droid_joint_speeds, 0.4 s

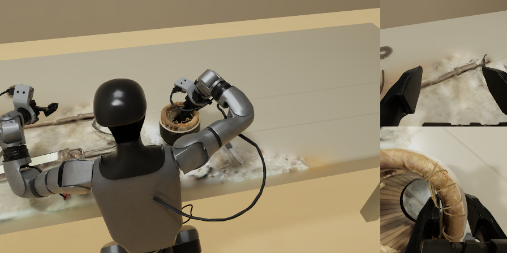R joints -77 -79 49 -2 70 70 30, 322 -192 89, 36 32 -88, 65 -76 -1, 31. L joints -34 61 28 -5 -32 64 -42, 367 273 163, 87 -37 -31, -39 -92 2, 80. Camera -527 -25 853, 70 -15 -70, -20 -98 1

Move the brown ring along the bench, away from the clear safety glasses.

[0.10, 0.01, 0.00, -0.02, 0.02, -0.09, -0.08, 1.00, 0.00, 0.00, 0.00, 0.00, 0.00, 0.00, 0.00, 0.00]
